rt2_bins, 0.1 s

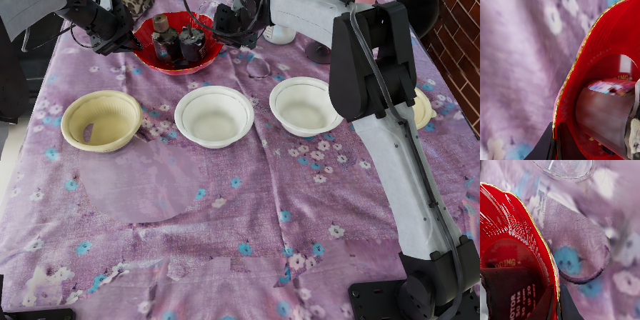R 603 -37 51, 54 43 -72, 5 -87 -49, 4. L 587 155 48, 36 -47 -80, 8 -85 53, 4. Camera -82 -6 557, 55 -8 -83, -9 -100 4

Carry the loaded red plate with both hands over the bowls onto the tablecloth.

0 128 128 126 128 129 128 255 127 128 126 128 129 128 255
